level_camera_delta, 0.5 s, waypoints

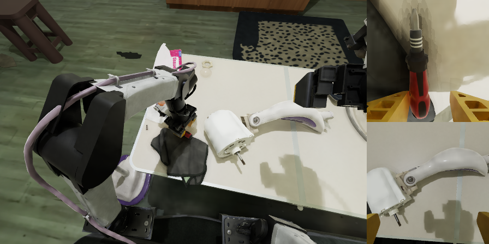R 281 257 184, 6 88 48, 99 -1 -10, 94. L -6 536 247, 18 98 -12, 62 -1 79, 37. Camera 573, -2 89 46, 100 2 0

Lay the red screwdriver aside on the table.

L493514489495500502488
